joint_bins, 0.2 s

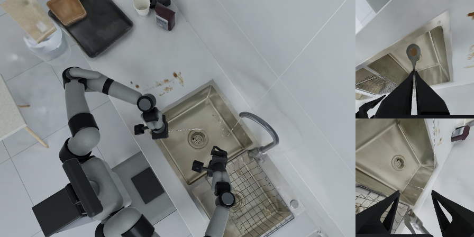R joints -50 65 -61 -108 -22 -24 -28, 449 -101 299, 29 63 -72, 49 55 68, 73. L joints -43 68 -50 -137 -58 -58 -60, 317 110 287, 19 -10 -98, 45 89 0, 4. Camera 223 -163 1567, 14 22 -97, 85 -53 0

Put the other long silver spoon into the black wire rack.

128 108 128 126 116 125 127 209 126 124 126 130 130 127 124 0
